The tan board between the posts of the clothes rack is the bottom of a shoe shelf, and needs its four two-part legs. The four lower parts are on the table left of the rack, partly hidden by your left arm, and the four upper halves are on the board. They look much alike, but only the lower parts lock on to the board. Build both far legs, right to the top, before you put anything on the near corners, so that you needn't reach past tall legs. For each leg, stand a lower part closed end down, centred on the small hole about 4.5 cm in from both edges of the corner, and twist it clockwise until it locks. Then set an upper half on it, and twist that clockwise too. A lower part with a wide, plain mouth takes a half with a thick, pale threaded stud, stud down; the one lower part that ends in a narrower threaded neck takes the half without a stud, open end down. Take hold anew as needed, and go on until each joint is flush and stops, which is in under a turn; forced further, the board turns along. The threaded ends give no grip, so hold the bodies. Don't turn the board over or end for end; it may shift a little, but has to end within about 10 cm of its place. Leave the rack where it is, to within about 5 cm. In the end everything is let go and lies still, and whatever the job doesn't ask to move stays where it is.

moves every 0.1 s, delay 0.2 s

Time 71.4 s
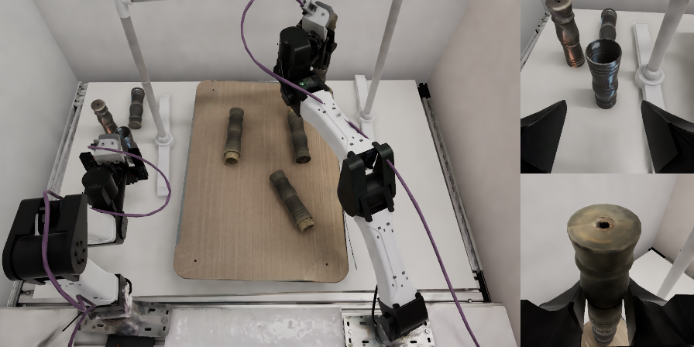C560 R545669444559501580581498441035 L415712386488516598599500512078

R500502501
R499502501
R499502501
R499502501
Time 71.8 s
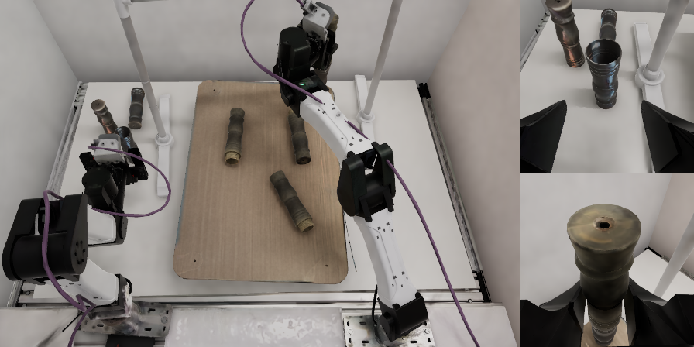C560 R546669444561501579579498439035 L415712386488516598599500512078

R499502501
R499502501
R499502501
R499502501
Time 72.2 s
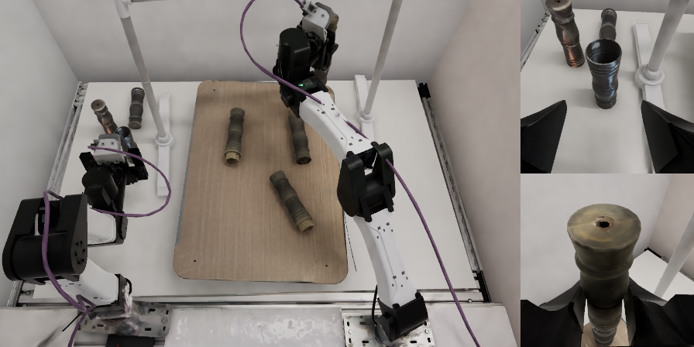C560 R546669444561500579579498439035 L415712386488516598599500512078

R499502501
R499502501499499500540
R499502501499499500540
R499501501499499500540
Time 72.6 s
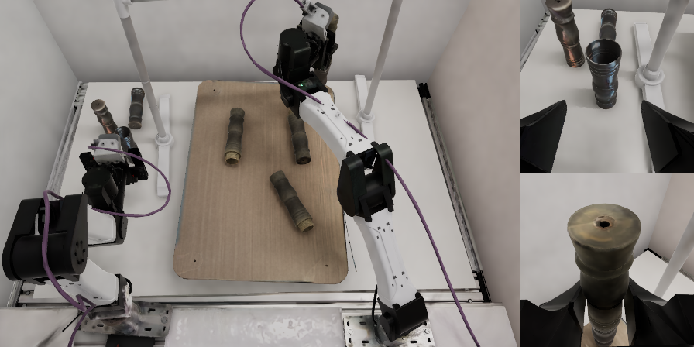C560 R546669444561500579579498439039 L415712386488516598599500512078

R499501501499498500514
R499501501499498500510
hold
R499498501
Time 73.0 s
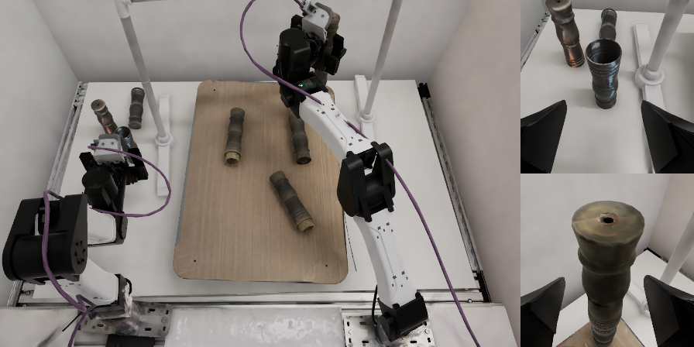C560 R546669444561500579579497439084 L415712386488516598599500512078

R499497501
R499496500
R490496503502485501500
R481495506503470502500
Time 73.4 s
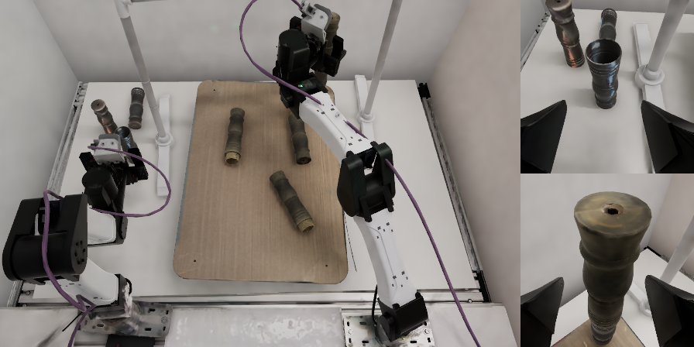C560 R546670444561501579579496439086 L415712386488516598599500512078

R478497504503460502500
R478489503506456504500
R484484503508456505500
R485485503507455505500
